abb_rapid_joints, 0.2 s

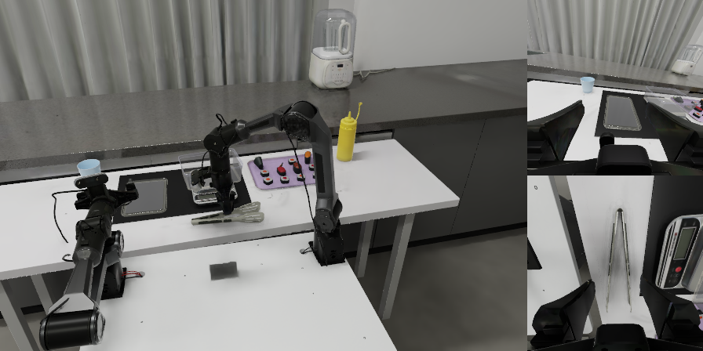R joints 56 101 -69 -3 64 -30, 182 -35 69, 0 -7 -100, 100 0 0, 71. L joints -1 -1 3 -9 9 0, 185 280 171, 99 -5 -10, -4 -99 12, 99. Camera -830 65 785, 84 -18 -52, -21 -98 0
T_ROB_R: MoveAbsJ [56.1,100.6,-68.9,-3.2,64.3,-30.2], vmax, fine, tool0;
T_ROB_R: g_MoveTo 71.4;
T_ROB_L: MoveAbsJ [-1.1,-1.3,2.6,-8.7,8.8,-0.3], vmax, fine, tool0;
T_ROB_L: g_MoveTo 99.0;

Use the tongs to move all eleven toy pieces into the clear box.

T_ROB_R: MoveAbsJ [58.1,109.0,-72.1,-7.0,65.3,-25.1], vmax, fine, tool0;
T_ROB_R: g_MoveTo 70.6;
